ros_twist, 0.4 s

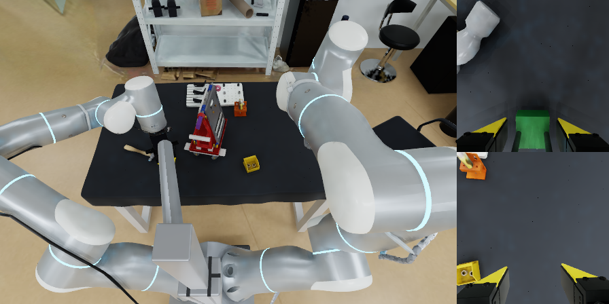R 519 -329 251, 17 3 -99, 19 -98 0, 48. L 435 213 24, -30 -12 -95, 40 -92 -1, 45. Camera -115 -42 965, 55 -1 -84, 1 -100 2

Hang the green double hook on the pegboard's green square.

right_twist: {linear: {x: 0.000, y: 0.000, z: 0.000}, angular: {x: 0.00, y: 0.00, z: 0.00}}
right_gripper: {position: 0.048}
left_twist: {linear: {x: 0.000, y: 0.002, z: 0.000}, angular: {x: 0.00, y: -0.01, z: 0.00}}
left_gripper: {position: 0.000}
